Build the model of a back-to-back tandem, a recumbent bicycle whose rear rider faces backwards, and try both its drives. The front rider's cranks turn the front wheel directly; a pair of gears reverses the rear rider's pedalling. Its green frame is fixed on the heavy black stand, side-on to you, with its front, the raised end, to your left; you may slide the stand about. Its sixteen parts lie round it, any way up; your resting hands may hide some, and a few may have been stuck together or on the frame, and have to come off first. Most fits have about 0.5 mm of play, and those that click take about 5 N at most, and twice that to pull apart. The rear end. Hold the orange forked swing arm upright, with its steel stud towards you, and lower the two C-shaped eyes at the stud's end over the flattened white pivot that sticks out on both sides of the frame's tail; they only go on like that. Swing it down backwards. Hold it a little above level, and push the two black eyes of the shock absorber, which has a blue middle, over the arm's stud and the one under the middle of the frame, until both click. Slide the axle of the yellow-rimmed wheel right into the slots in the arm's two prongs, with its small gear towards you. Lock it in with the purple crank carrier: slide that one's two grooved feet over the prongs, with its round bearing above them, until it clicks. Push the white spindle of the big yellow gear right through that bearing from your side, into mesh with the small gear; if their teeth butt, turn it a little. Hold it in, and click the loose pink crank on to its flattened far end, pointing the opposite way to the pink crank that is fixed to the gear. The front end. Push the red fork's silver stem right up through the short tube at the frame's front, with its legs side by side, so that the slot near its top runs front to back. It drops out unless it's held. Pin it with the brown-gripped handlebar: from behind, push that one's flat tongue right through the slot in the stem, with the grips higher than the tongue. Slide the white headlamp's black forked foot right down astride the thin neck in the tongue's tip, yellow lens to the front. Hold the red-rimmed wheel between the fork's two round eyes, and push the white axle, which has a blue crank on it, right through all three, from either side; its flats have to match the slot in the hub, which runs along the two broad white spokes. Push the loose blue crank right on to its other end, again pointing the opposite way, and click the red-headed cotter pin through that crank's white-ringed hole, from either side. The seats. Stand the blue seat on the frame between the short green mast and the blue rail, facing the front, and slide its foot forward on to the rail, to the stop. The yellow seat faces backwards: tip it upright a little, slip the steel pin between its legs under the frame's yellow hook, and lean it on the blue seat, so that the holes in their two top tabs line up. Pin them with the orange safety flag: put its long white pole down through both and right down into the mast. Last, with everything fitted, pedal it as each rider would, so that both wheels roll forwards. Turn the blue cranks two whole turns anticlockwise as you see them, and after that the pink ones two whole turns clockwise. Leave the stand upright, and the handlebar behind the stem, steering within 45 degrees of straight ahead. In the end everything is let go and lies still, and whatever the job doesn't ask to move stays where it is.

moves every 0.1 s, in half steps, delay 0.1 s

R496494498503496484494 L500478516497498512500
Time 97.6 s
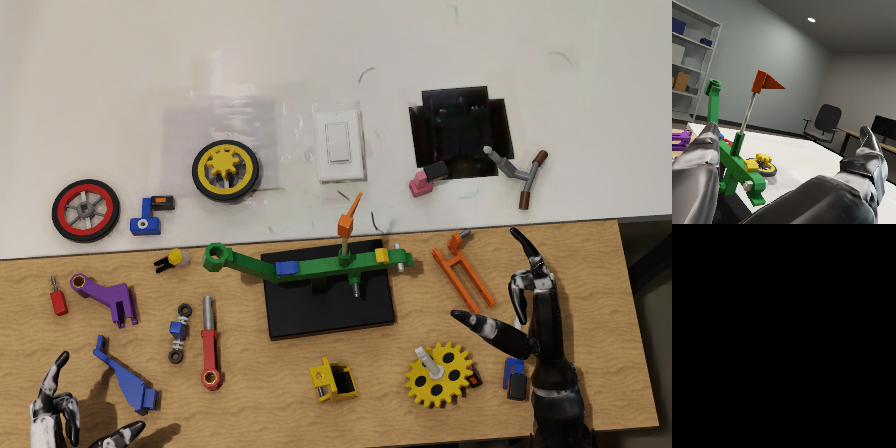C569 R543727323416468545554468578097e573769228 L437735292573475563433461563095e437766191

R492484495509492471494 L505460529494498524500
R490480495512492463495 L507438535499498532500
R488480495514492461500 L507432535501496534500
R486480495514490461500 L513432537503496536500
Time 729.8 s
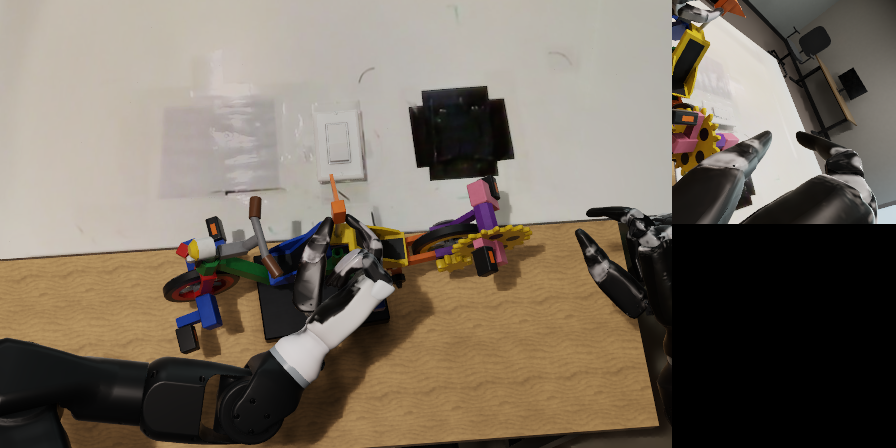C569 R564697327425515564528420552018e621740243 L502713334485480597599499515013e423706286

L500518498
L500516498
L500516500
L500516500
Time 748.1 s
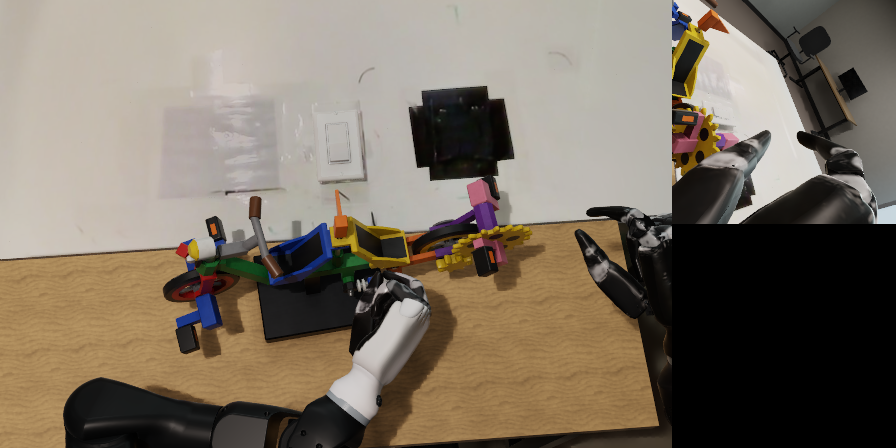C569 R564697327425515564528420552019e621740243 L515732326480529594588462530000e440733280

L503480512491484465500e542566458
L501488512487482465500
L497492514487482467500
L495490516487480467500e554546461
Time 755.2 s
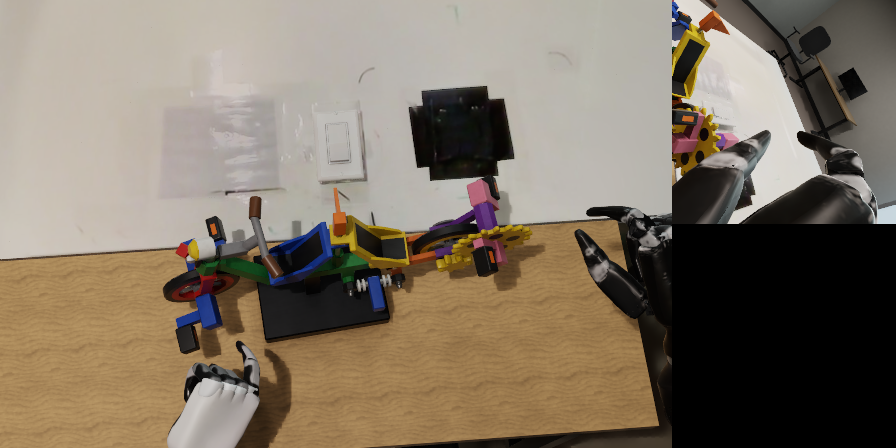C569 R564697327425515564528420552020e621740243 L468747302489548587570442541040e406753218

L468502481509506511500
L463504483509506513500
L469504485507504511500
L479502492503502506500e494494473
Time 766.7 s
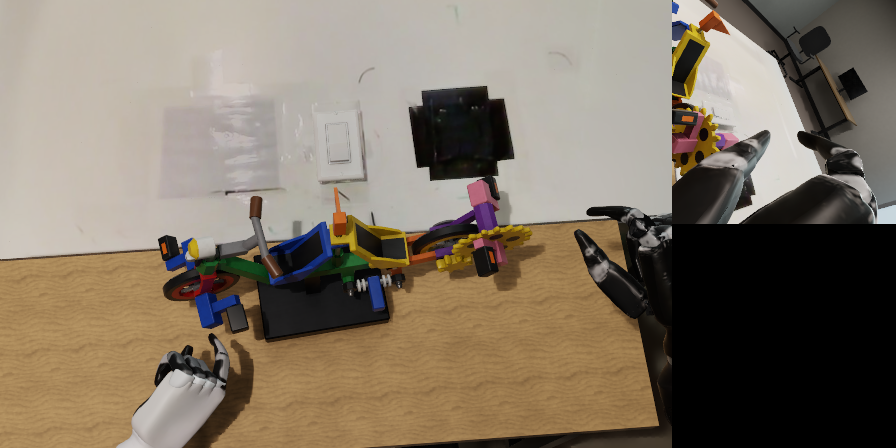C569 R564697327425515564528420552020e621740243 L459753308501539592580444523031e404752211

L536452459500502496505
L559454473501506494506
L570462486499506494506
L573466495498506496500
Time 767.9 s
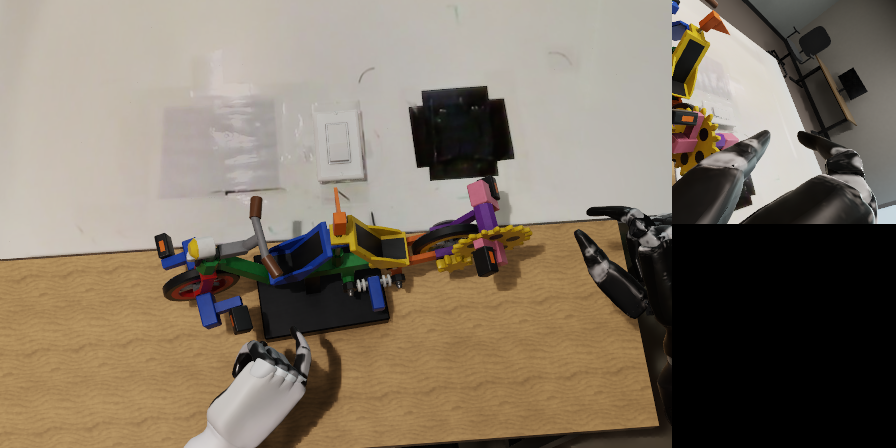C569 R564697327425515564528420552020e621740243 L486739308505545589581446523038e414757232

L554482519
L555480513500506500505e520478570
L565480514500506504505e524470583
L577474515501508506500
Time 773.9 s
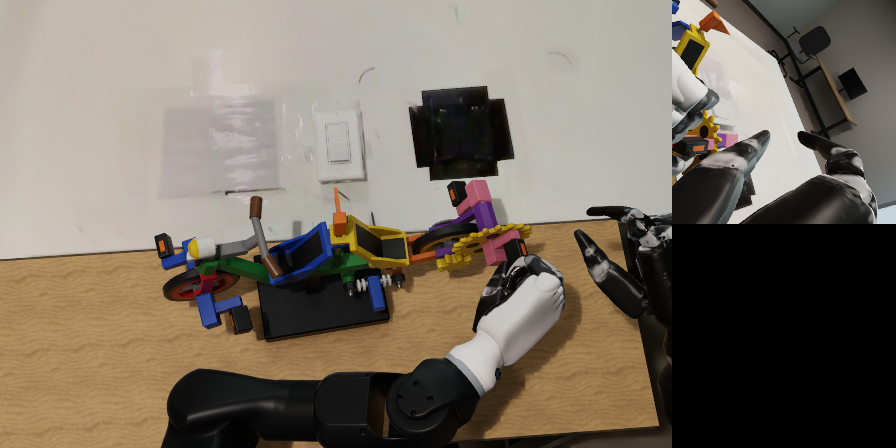C569 R564697327425515564528420552021e621740243 L555729327503545589592464516023e469730282

L522542502
L510546499
L500550498
L488548495e485518491
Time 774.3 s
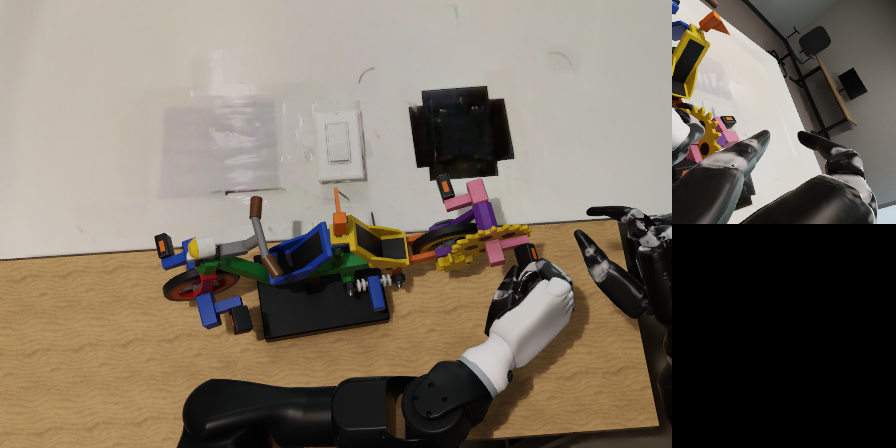C569 R564697327425515564528420552021e621740243 L558735328503545589592464515023e471733280

L478546494e477520492
L466536495
L460528494
L457514492
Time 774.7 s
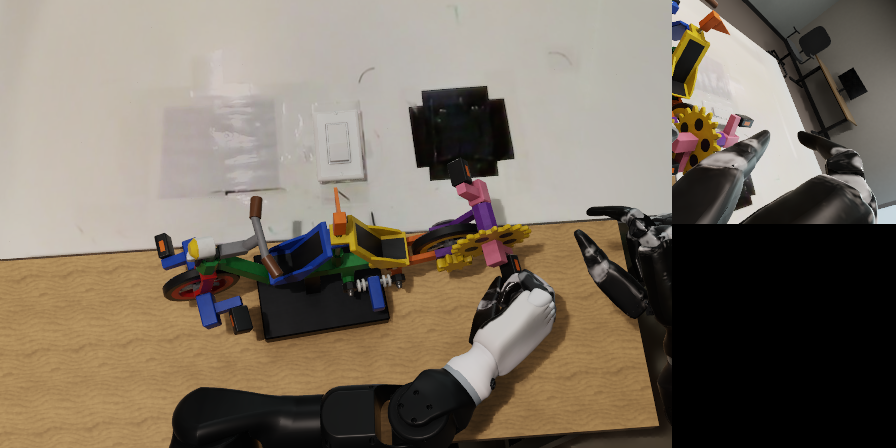C569 R564697327425515564528420552021e621740243 L553743326502545589592465516023e466736279

L455504490
L457492490
L461482492
L471470493
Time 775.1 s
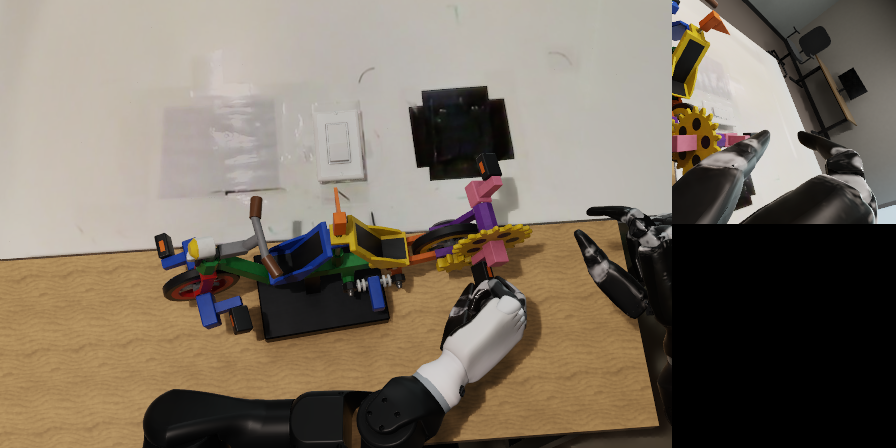C569 R564697327425515564528420552021e621740243 L546743325502545589592465516023e459737279

L478462494
L488460497
L496454500
L508454501e513482511
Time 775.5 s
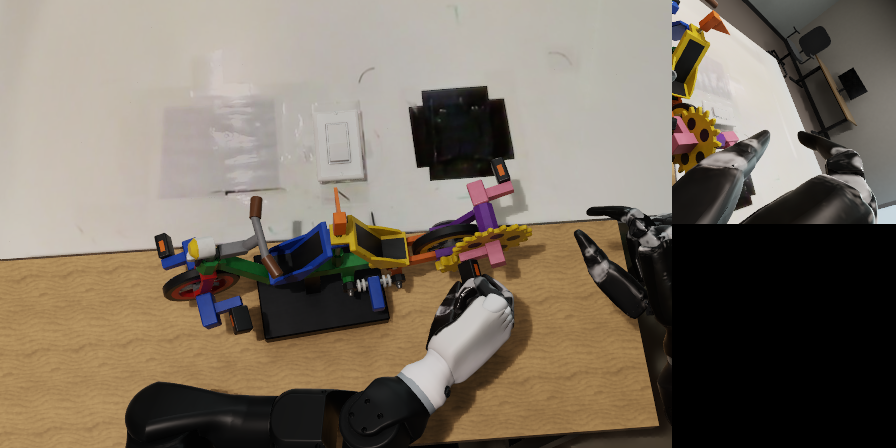C569 R564697327425515564528420552021e621740243 L541736324502546589592465517023e456735281

L520454502e523482510
L530462505
L537468508
L541482508
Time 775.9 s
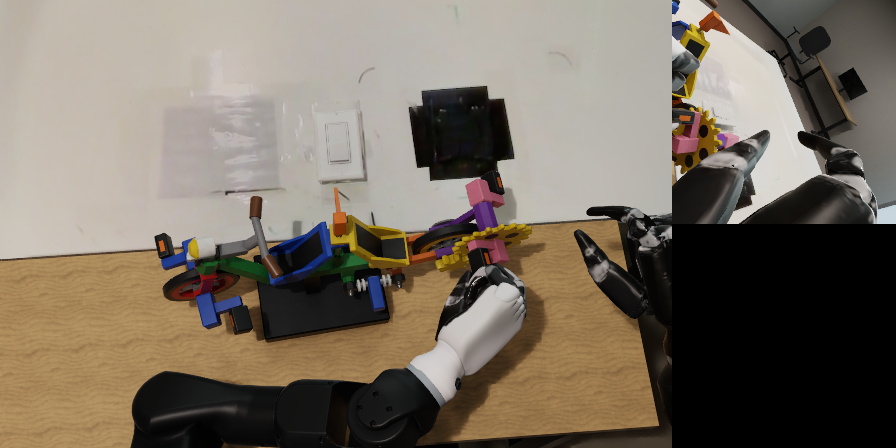C569 R564697327425515564528420552021e621740243 L545729325502545589592464516023e460732283

L543494508
L543508508
L541518508
L536528505
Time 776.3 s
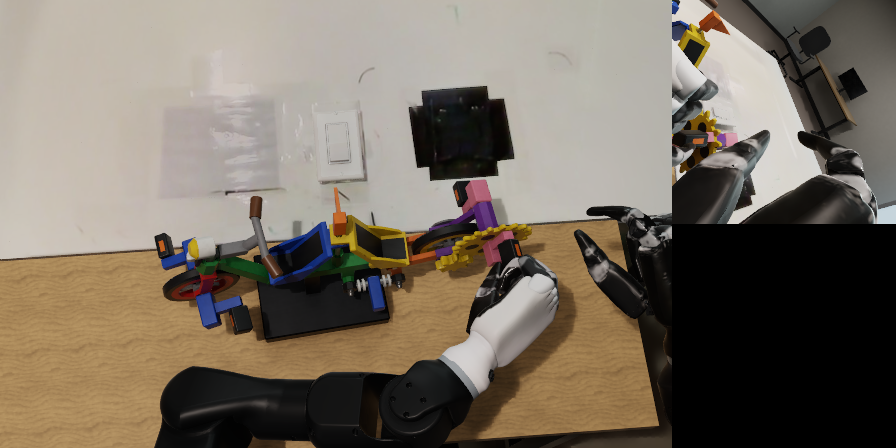C569 R564697327425515564528420552021e621740243 L553727327503545589592464516023e467729283

L532536503
L520542500
L510546499
L498548496
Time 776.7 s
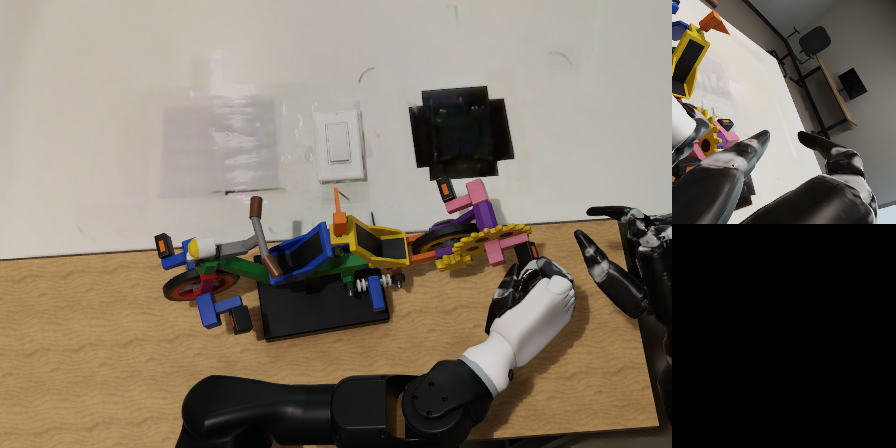C569 R564697327425515564528420552021e621740243 L558734328503545589592464515023e471732281

L488550495
L478544494
L466540495
L458528494
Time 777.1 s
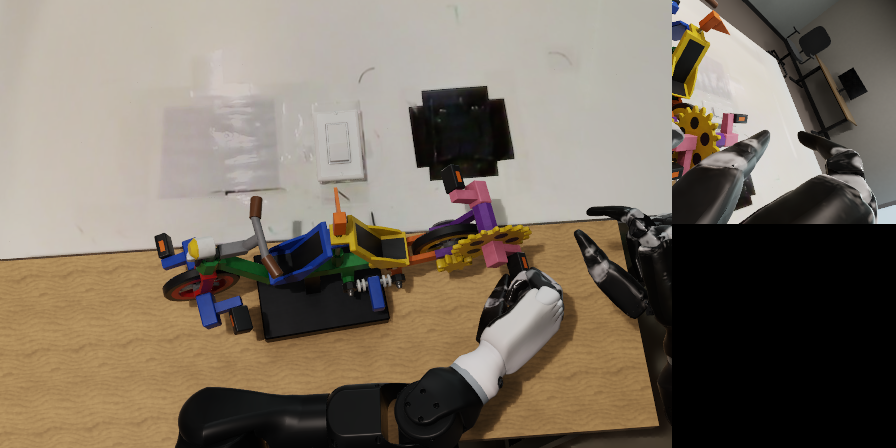C569 R564697327425515564528420552021e621740243 L555742327502545589592465516023e468736279

L457516492
L457502490
L457490492
L463480492
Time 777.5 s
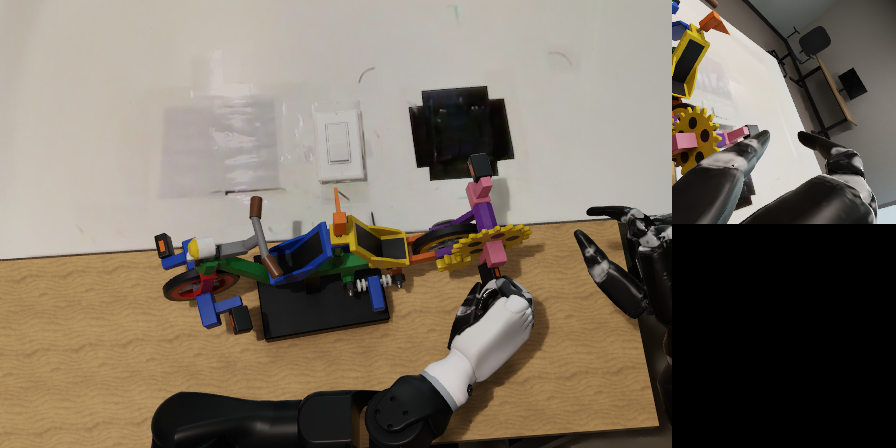C569 R564697327425515564528420552021e621740243 L548743325502546589592465516023e461738278

L469470493
L478462494
L486460497
L498456500
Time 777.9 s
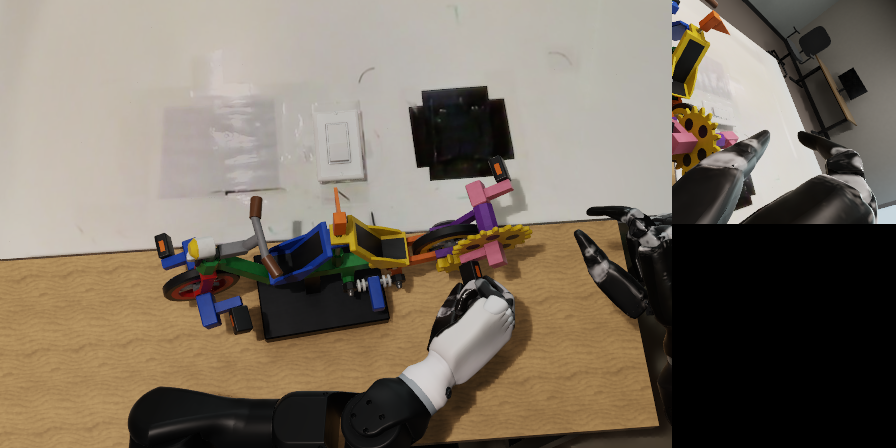C569 R564697327425515564528420552021e621740243 L542737324502546589592464516023e456736280

L508452501
L522454502
L530458505
L528474505
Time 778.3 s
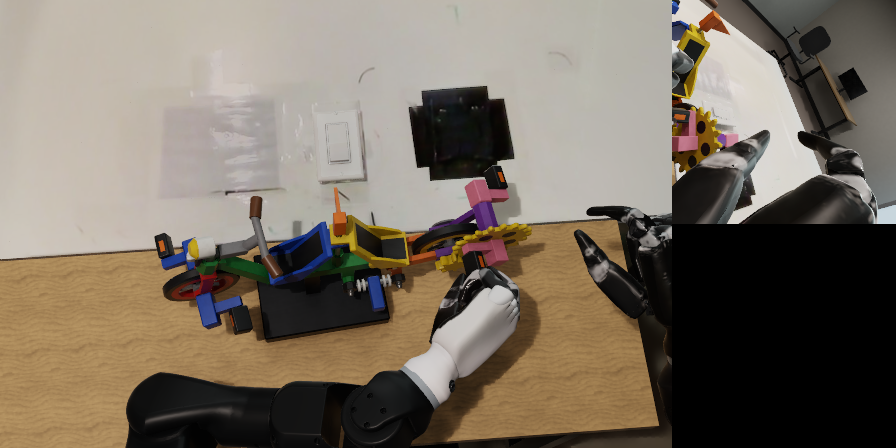C569 R564697327425515564528420552021e621740243 L543730324502546589592464516023e457732282

L522488504
L518496504
L516498503
L516498503
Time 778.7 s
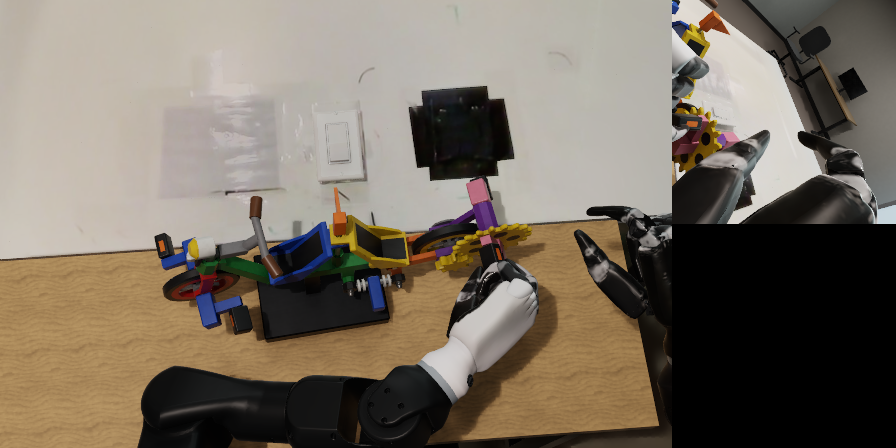C569 R564697327425515564528420552021e621740243 L547727325502545589592464516023e462730284

L514500501
L510502501
L504502500
hold
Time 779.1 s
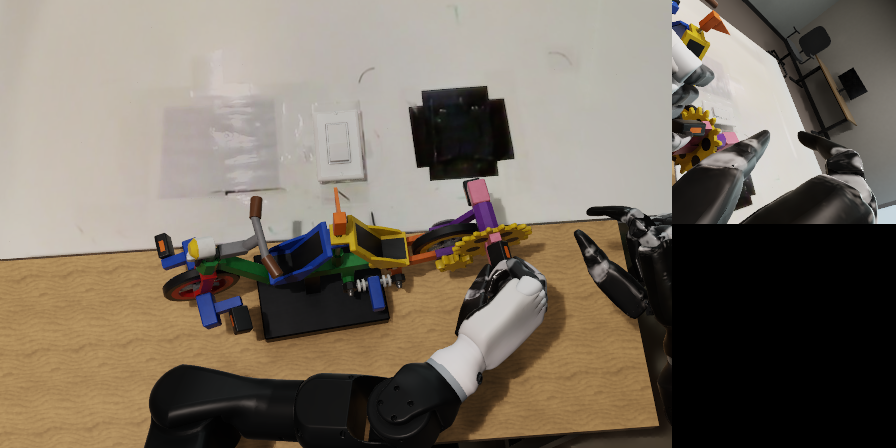C569 R564697327425515564528420552021e621740243 L549726326502545589592464516023e464729284

hold
L502504500
L502504500
hold
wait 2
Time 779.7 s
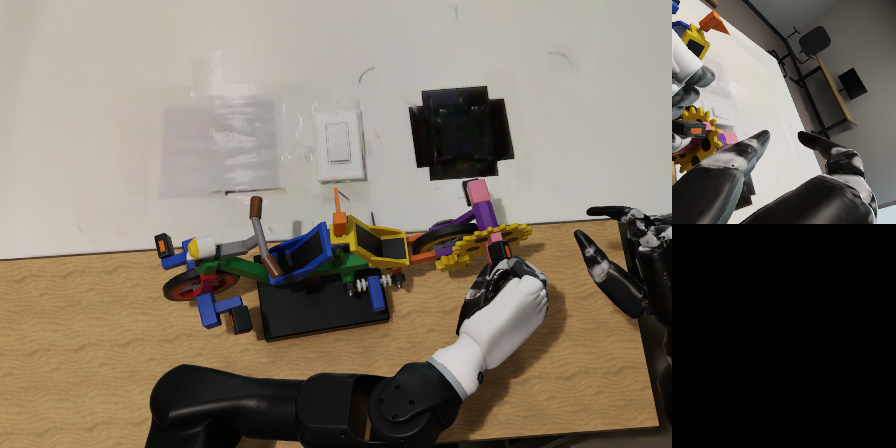C569 R564697327425515564528420552021e621740243 L549726326502545589592464516023e464729284

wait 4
L500500500500502500529
L500500500500500500529
L500500500500500500517
L502496496500502500505
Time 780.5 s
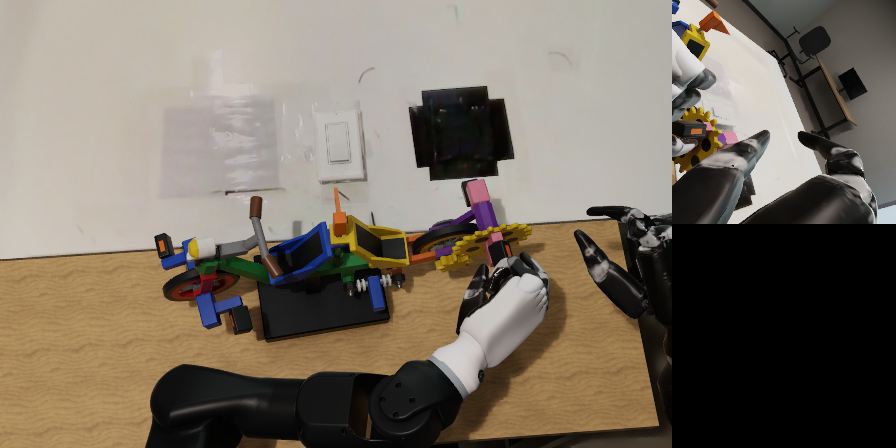C569 R564697327425515564528420552021e621740243 L549727326502546589592464516038e464729284

L500496498
hold
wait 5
L500488476
L500476452
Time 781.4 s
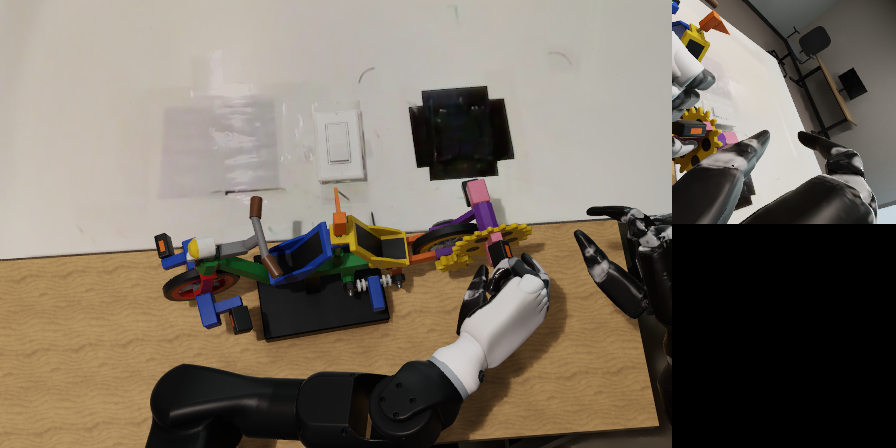C569 R564697327425515564528420552021e621740243 L548726325501546589592465517039e464729284

L491462441497504490500
L484454438494510481500
L459458462486508475500
L441464484483504468500
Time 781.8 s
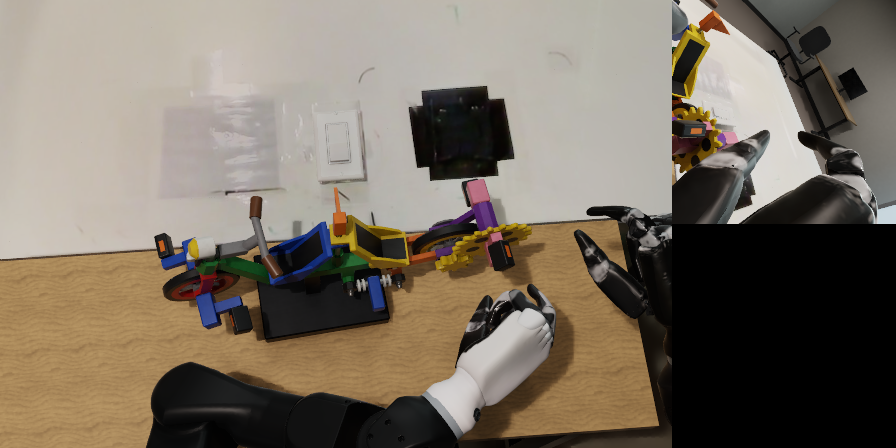C569 R564697327425515564528420552021e621740243 L547718312513549586589457512039e461729283

L425470509481498466500
L424476517481498466500
L448486515490498479500
L446492519490496481500e458528478
